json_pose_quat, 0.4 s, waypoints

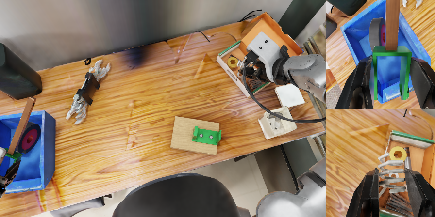R 334 -274 86, 56 31 -77, 55 -84 6, 29. L 245 310 134, 60 -20 -78, -58 -78 -24, 38. Camera 87 15 698, 30 -8 -95, -27 -96 0
{"right": {"position": [0.334, -0.274, 0.086], "rotation": [0.070, -0.898, -0.278, -0.334], "gripper": 0.029}, "left": {"position": [0.245, 0.310, 0.134], "rotation": [0.012, -0.882, 0.332, -0.335], "gripper": 0.038}}

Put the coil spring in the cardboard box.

{"right": {"position": [0.338, -0.285, 0.087], "rotation": [0.080, -0.913, -0.243, -0.317], "gripper": 0.000}, "left": {"position": [0.246, 0.308, 0.136], "rotation": [0.012, -0.880, 0.333, -0.338], "gripper": 0.000}}
